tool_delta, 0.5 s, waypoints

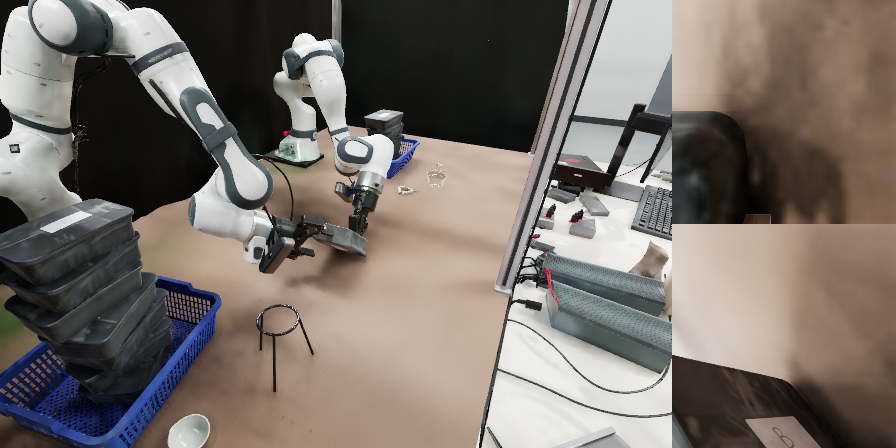R -35 541 804, 80 49 35, -56 81 15, 88. L 51 617 918, -30 75 -59, 35 66 67, 0. Camera 630, 0 51 86, 100 0 0

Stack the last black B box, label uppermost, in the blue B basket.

R493520511503470460499 L514480506503503501501
